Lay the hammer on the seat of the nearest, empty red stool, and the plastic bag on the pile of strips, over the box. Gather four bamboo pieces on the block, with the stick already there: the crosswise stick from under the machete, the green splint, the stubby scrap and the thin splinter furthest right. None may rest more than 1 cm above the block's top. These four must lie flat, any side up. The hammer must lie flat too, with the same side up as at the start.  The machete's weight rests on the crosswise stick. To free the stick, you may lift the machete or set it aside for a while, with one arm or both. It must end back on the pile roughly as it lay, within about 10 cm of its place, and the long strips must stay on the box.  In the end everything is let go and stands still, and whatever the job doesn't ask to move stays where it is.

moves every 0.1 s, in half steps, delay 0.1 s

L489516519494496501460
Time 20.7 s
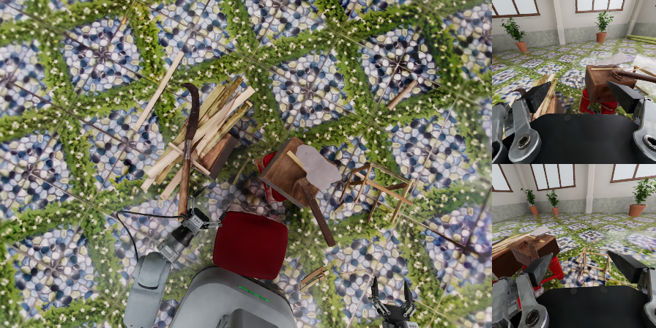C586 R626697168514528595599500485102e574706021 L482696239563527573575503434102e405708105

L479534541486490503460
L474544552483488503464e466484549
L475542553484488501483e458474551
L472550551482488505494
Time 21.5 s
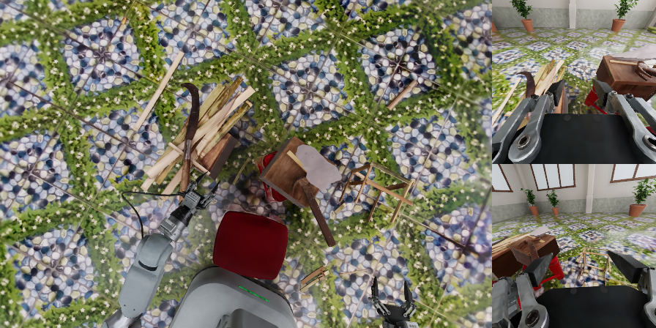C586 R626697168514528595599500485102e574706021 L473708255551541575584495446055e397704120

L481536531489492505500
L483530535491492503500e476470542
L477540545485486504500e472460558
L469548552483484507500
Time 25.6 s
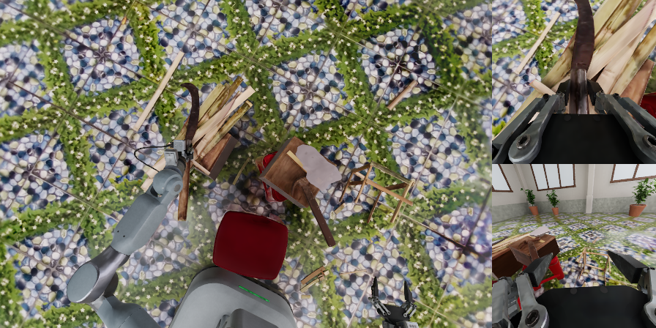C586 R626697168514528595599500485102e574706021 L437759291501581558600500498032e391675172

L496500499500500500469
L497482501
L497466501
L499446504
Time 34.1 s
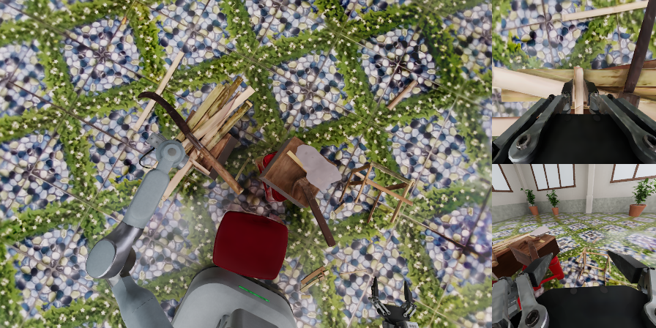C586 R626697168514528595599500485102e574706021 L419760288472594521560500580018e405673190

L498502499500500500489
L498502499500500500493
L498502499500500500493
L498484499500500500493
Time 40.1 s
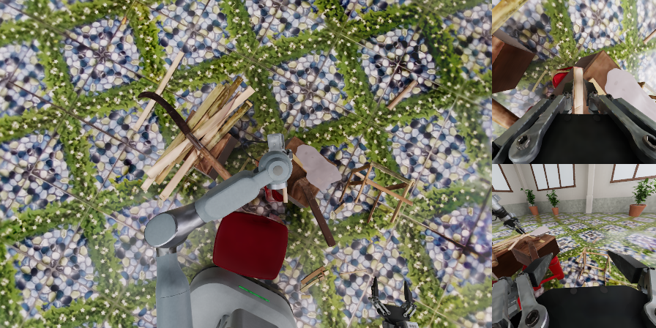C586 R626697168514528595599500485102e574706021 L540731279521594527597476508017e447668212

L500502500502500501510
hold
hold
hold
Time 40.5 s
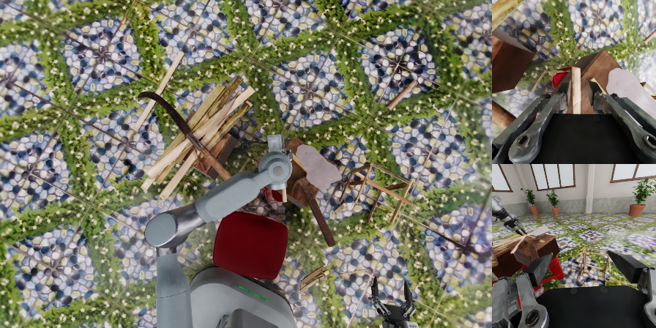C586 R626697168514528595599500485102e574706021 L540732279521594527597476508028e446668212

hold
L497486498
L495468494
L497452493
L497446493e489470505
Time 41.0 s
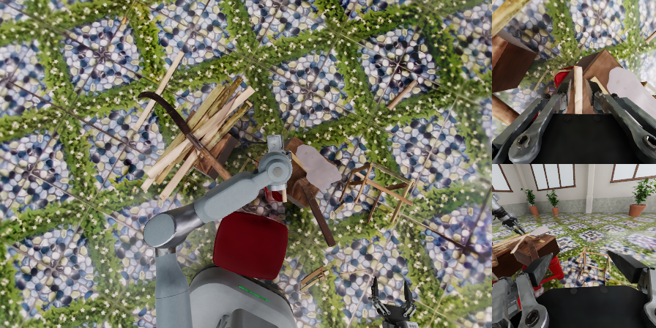C586 R626697168514528595599500485102e574706021 L539729278520594527597477508028e446667212

L501466496e492476504
L500486500
hold
hold
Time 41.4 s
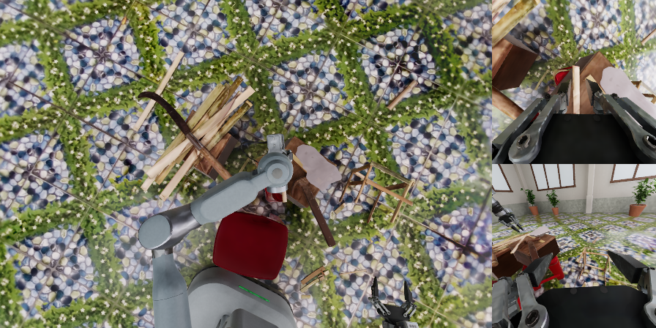C586 R626697168514528595599500485102e574706021 L538724277521594527597476508028e444664213

hold
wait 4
L471506507502494501527
L443512512504490505527
L428518516507486507518
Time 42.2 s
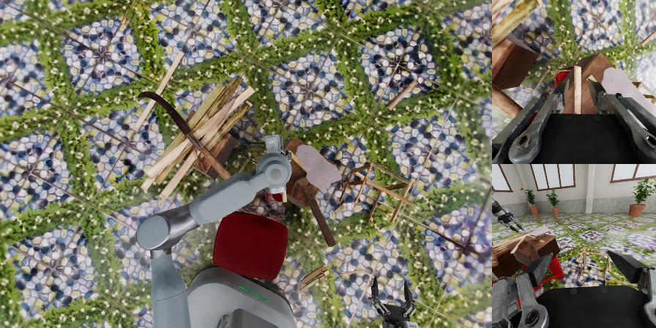C586 R626697168514528595599500485102e574706021 L535724278520594529597477510044e442664212

L432518511507488507500
L430518510504488508500
L453512509504492505500
L455510508504492505500
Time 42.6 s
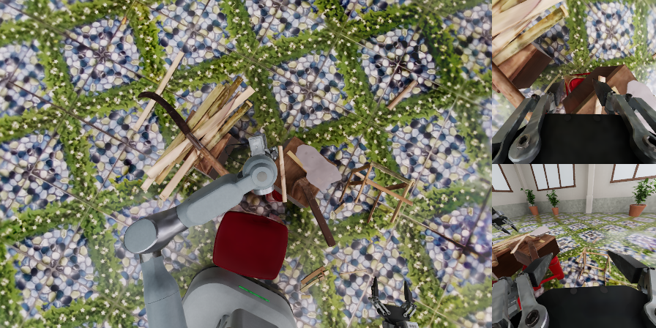C586 R626697168514528595599500485102e574706021 L521727281512593534596481518054e434664210

L442514511505488506500
L425518514507486507500
L452514506504492505500e474488492
L455512508502492504500e477486494
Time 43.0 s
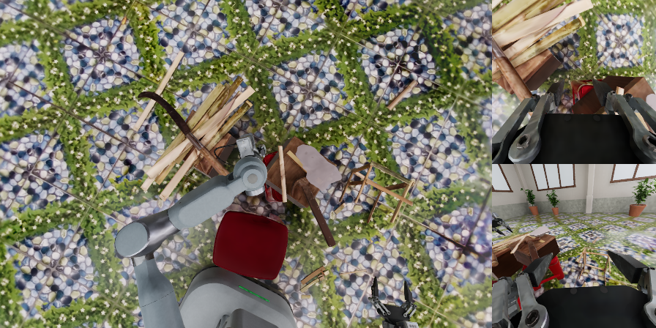C586 R626697168514528595599500485102e574706021 L510729283505592538595484525054e428664208

L442510513505490506500
L425514517507486507500
L455512508504492505500
L455512508504492505500
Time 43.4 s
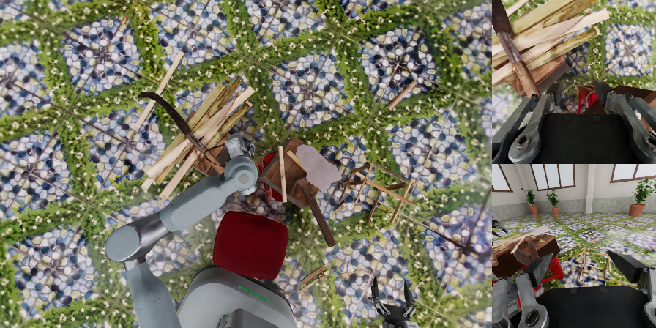C586 R626697168514528595599500485102e574706021 L498731286499591541594487532054e423663205

L440512512505488506500
L425518514504486508500
L454514507501492506500e485486494
L453512509503490507500e486484495
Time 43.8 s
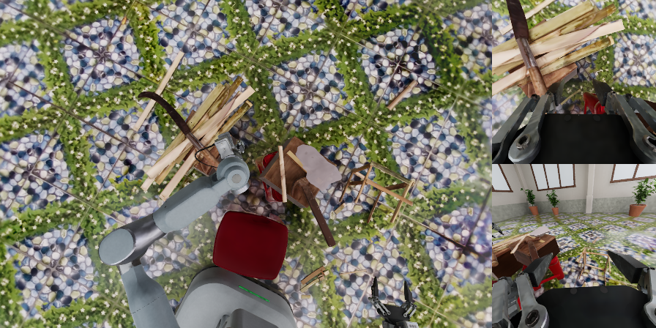C586 R626697168514528595599500485102e574706021 L487734288492590543591490539054e419662203

L440510517505488506500
L425514517504486508500
L450512509504490505500
L450512509504490505500
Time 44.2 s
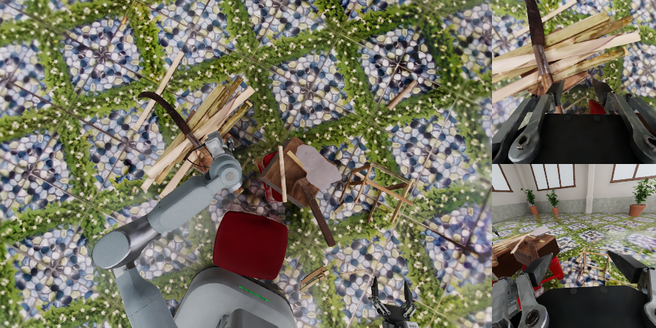C586 R626697168514528595599500485102e574706021 L476735290484588545588492546054e416660202

L438514513504488508500
L427516515503486509500
L450512509501490506500
L447512510503490507500
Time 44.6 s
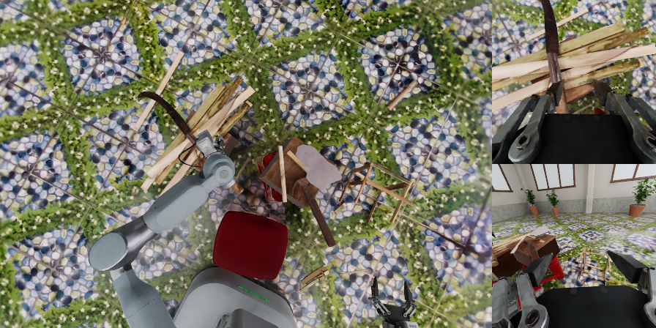C586 R626697168514528595599500485102e574706021 L464738292477586545585495553054e413660200

L435514513504486508500e491490496
L428518513503486507500e491490496
L450508512504490505500
L459506510504492505500
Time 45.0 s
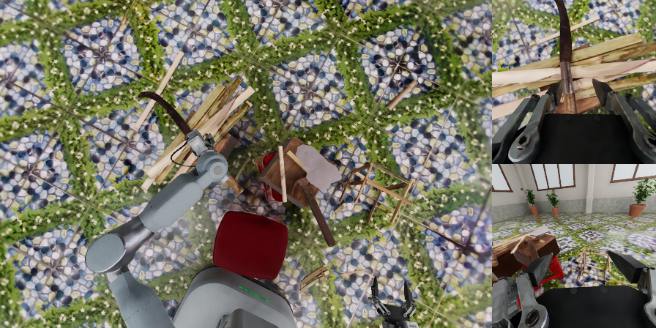C586 R626697168514528595599500485102e574706021 L453740295469584545580498560054e412659199

L463508508501494506500
L461510507501492506500
L467506506502494504500
L473506503501496503500
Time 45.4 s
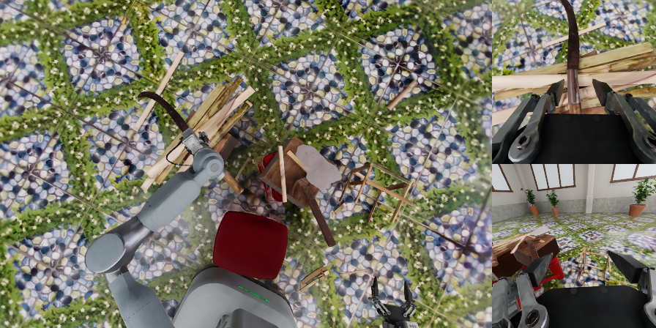C586 R626697168514528595599500485102e574706021 L446741296464582544577499564054e411659199

L478506504501496503500
L482504505
L485504504502496501500e501488503
L482504505e501486503
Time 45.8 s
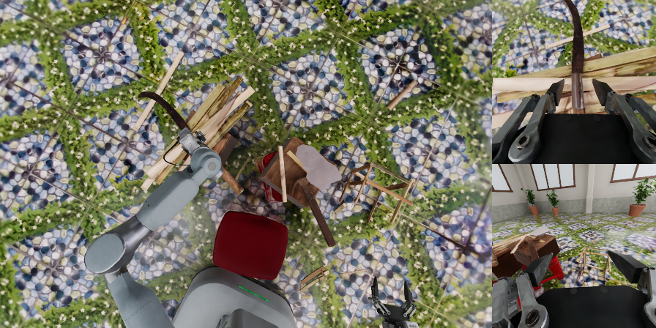C586 R626697168514528595599500485102e574706021 L442742297462582544575500566054e411659199

L481502506501498503500
L488502504
L496500502
hold
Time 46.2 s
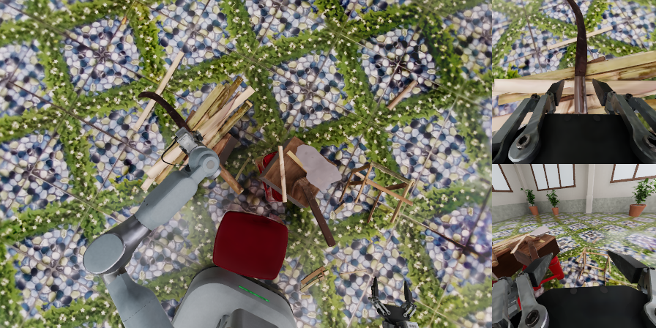C586 R626697168514528595599500485102e574706021 L440743297461581543574500567054e411658199

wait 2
L500528507502496501500
L500556510502492501500
L497568505499492502500
L491560503498494499500
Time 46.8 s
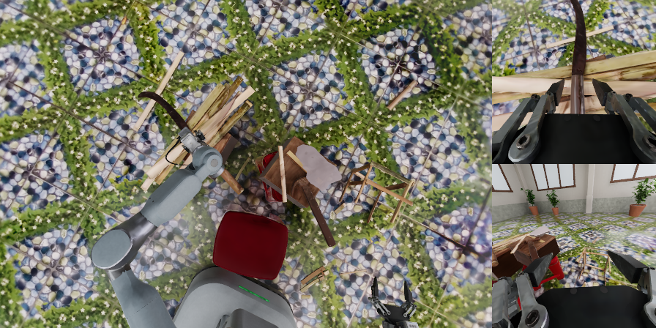C586 R626697168514528595599500485102e574706021 L440749299459581543572500569054e414660201

L492546502
L493536500
L498520499500500500460
L498508499500500500460
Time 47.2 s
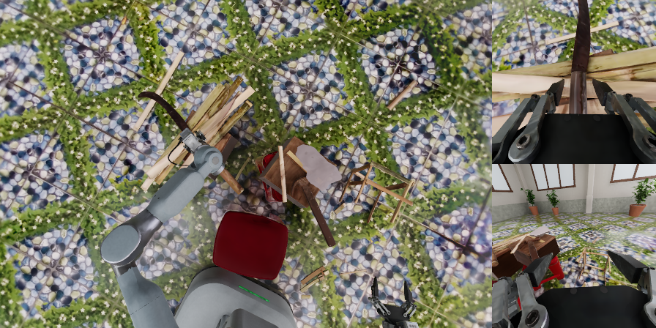C586 R626697168514528595599500485102e574706021 L439757299459581542571500570049e417663202

L500504500500500500460
L498502499500500500471
L498502499500500500470
L498502499500500500470
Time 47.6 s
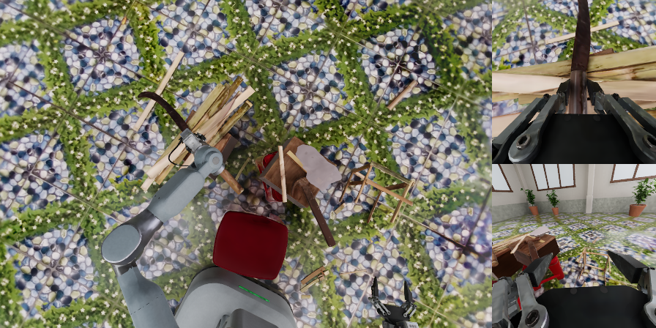C586 R626697168514528595599500485102e574706021 L439758299459581542571500570031e417664202

L498486499
L498468499
L499448502
L503432509
L505450511
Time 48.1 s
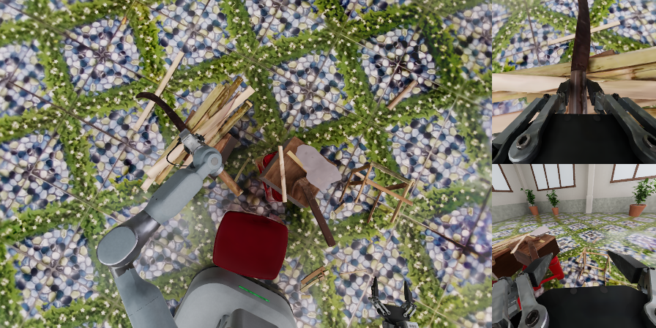C586 R626697168514528595599500485102e574706021 L438753298458581541571502570031e415662201

L506472512
L503488507
L503488507
L503488507
L502488508
L503488507
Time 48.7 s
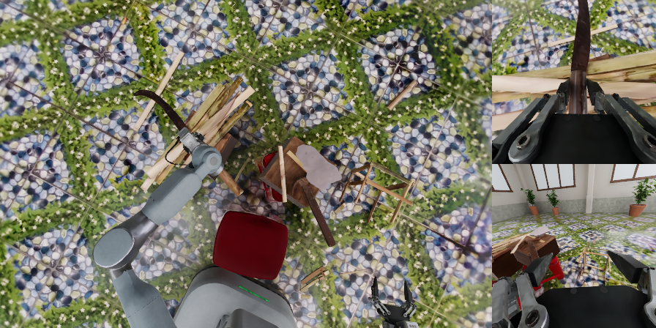C586 R626697168514528595599500485102e574706021 L439749298459581541571501570031e415660201

L501492506
L499496502
hold
hold
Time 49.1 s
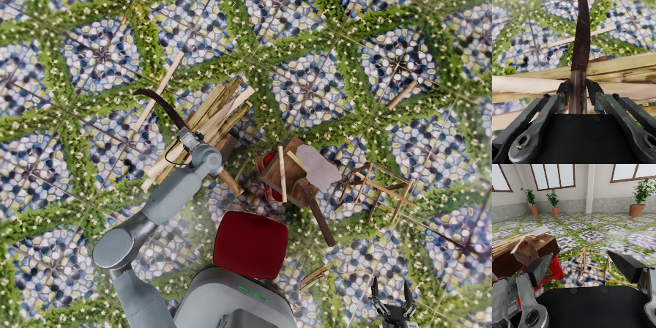C586 R626697168514528595599500485102e574706021 L439748299459581542571500570031e414660201

L499500502501508498490
L499500502502516497490
L496502495502526497490
L499504487501534498490
L500506483501536498490
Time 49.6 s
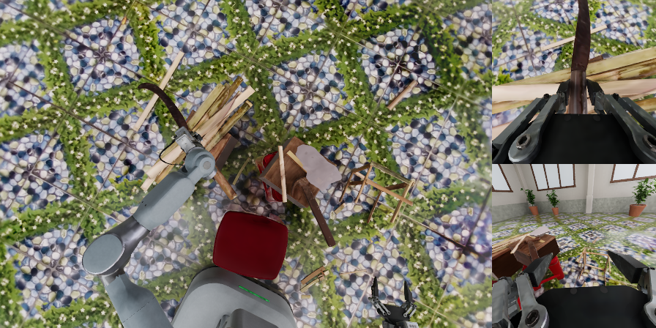C586 R626697168514528595599500485102e574706021 L439747300467581549580497560031e408658197

L503506482500536500490
L501506481501538503490
L499506480502538501490
L499508477499536502490
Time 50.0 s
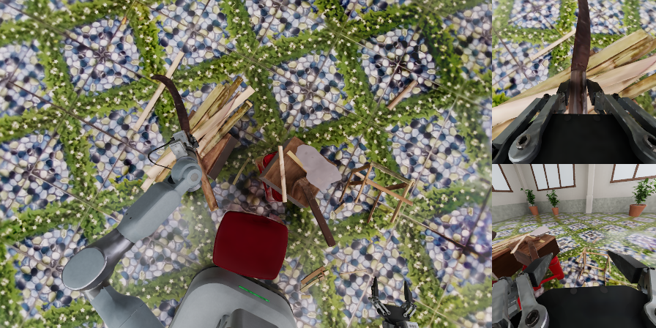C586 R626697168514528595599500485102e574706021 L439747298481580558593497535031e399655189

L497508476498534503490
L499508477496534502490
L496512478496536502490
L491532482493528503490
